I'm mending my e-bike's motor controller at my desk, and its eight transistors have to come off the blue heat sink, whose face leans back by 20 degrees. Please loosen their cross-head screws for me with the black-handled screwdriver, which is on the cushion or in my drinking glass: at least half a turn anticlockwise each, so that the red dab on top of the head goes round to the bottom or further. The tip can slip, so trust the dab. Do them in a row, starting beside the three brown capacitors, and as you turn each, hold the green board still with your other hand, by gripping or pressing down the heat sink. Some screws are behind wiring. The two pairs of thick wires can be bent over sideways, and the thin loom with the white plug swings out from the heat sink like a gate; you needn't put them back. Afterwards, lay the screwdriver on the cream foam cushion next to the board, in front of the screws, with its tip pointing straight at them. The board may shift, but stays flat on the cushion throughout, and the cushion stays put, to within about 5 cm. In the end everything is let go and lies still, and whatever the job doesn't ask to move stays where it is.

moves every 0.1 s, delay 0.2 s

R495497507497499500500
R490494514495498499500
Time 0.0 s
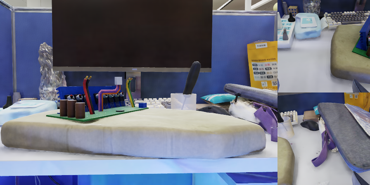C503 R575495323507518598599506491088 L424501322506523597600496495088

R480479530492497498492
R472471542489496497492
R466466552486496497490
R464469554483495498493
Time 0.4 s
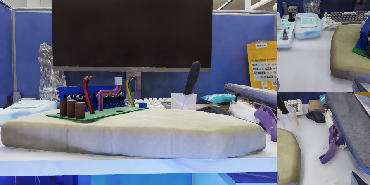C503 R568494330502532595600503497083 L424501322506523597600496495088

R463473553480495497490
R463477551479494497493
R463480551478494497490
R462483550477493497493
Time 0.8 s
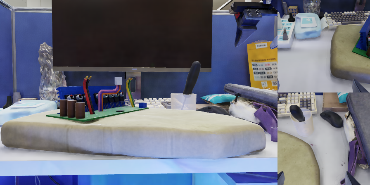C503 R553482352496553585600499505070 L424501322506523597600496495088

R469497549477493497491
R477510547477493497494
R488517532482495497500
R496515517489496498500
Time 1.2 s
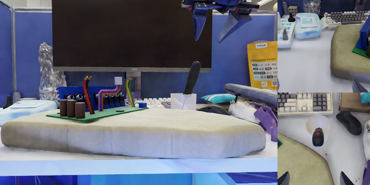C503 R539476375492574567599499514059 L424501322506523597600496495088

R500505506495498499500
hold
R500497498
R500497498
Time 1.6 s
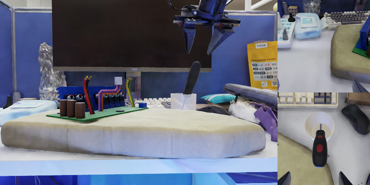C503 R538482383492583556599498517057 L424501322506523597600496495088

R500497499
R500497499
R500497499
R500498499
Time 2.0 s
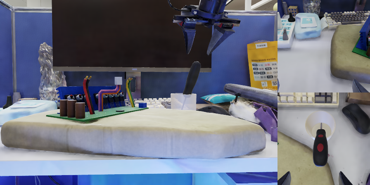C503 R537482383492583555598498517057 L424501322506523597600496495088

hold
hold
hold
hold
hold
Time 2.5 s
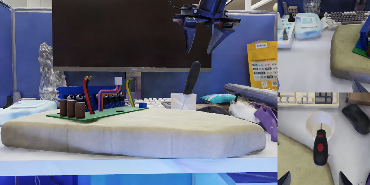C503 R537481383492583556598498517057 L424501322506523597600496495088

R500508505
R500515510501499501500
R499530521502499501500
R497541529502499501500
R496541530502500501495
R495535528502500501495
